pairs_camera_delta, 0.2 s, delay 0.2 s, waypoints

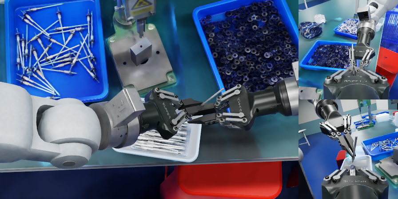R 87 37 910, -94 21 27, -4 -85 53, 13. L 98 11 868, 75 -14 65, 40 87 -28, 6. Camera 1015, 0 -30 -95

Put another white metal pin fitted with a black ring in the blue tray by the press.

R: position x=-3 y=+0 z=-3 rotation rx=+0.1 ry=-0.1 rz=-0.1 grip=-13 | L: position x=+0 y=+0 z=+0 rotation rx=+0.0 ry=+0.1 rz=-0.1 grip=-6
